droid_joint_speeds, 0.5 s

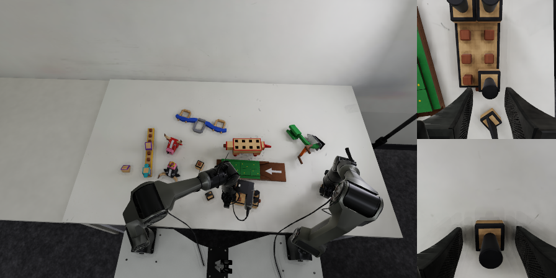R joints -29 101 -49 -11 44 95, 231 -457 18, -6 -13 -99, -90 43 0, 61. L joints -59 106 -76 -8 60 44, 169 -39 86, -3 -13 -99, -98 18 0, 36. Camera -81 34 996, 48 3 -88, 4 -100 -1

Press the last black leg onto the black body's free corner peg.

[-0.01, 0.00, 0.00, 0.02, 0.00, -0.01, 0.81, 0.00, 0.00, 0.00, 0.00, 0.00, 0.00, 0.66]
